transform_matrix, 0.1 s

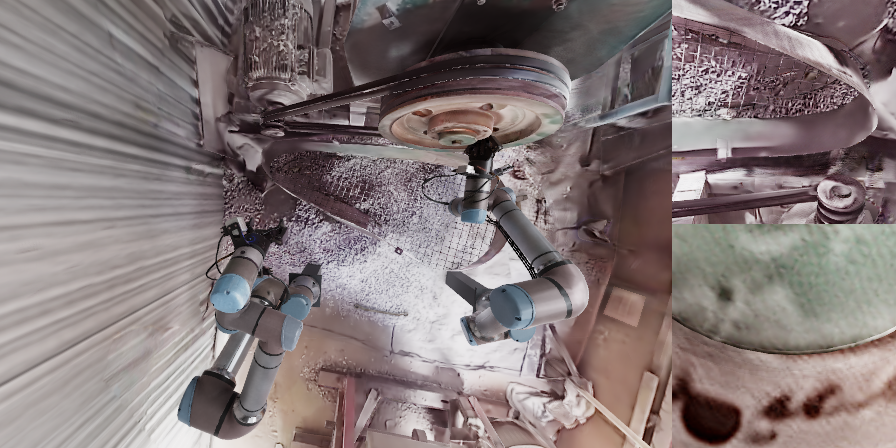R 725 -177 810, 100 -4 -4, 1 -48 88, 0. L 374 516 926, 49 2 -87, 0 100 2, 88. Camera 452 265 1723, -9 4 -99, 7 -100 -5
right matrix: 0.057 0.014 0.998 0.725 0.879 -0.475 -0.044 -0.177 0.474 0.880 -0.039 0.810; gripper: 0.000
left matrix: -0.874 -0.004 0.485 0.374 0.005 1.000 0.018 0.516 -0.485 0.019 -0.874 0.926; gripper: 0.088

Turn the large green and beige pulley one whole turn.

right matrix: 0.052 0.023 0.998 0.725 0.844 -0.535 -0.032 -0.169 0.533 0.845 -0.047 0.798
